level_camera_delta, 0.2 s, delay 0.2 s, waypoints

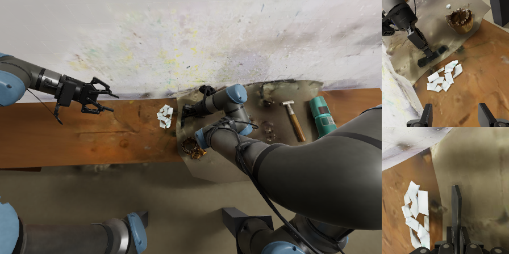R -21 713 311, -64 77 7, 76 64 -9, 10. L -308 555 293, 73 68 -3, -43 43 -79, 55. Camera 736, 1 95 33, 100 -1 0

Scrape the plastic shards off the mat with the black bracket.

R515480500500500499540 L500500500500500500501
